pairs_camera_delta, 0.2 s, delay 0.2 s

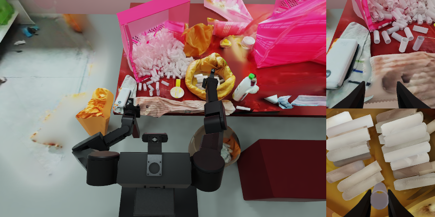R 333 -166 1388, 11 2 99, 97 22 -12, 20. L -184 -22 1231, 9 -54 83, 99 9 -5, 40. Camera 1198, 0 -48 -88

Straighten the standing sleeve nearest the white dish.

R: position x=+3 y=-7 z=+5 rotation rx=-0.3 ry=+0.1 rz=+0.2 grip=-13 | L: position x=+0 y=+0 z=+0 grip=+1
